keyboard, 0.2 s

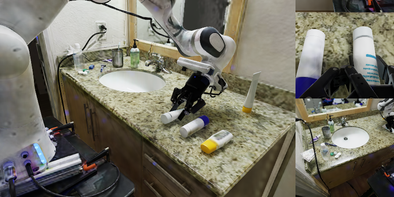R 109 352 602, -57 68 -46, -63 0 78, 40. Camera 373, 1 43 90, 100 -2 0

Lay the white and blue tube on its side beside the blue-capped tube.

> x34
